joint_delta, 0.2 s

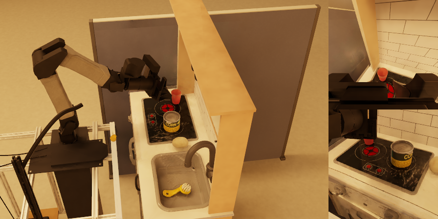R joints 10 80 37 23 -9 -3, 398 96 146, 89 32 -33, 34 -94 0, 62. Camera 229 -1079 1074, 11 75 -65, 99 -14 0

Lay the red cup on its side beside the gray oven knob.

R504525505519507504499
